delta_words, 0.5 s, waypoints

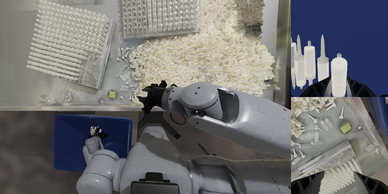R -52 432 -7, -70 71 9, -52 -42 -74, 36. L -469 850 -369, -32 95 -4, 95 32 0, 17. Camera 713, -7 100 -5, 100 7 0

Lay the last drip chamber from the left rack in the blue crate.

R right 0 open 1 L left 11 down 24 away 2 tipaway 0 close 17
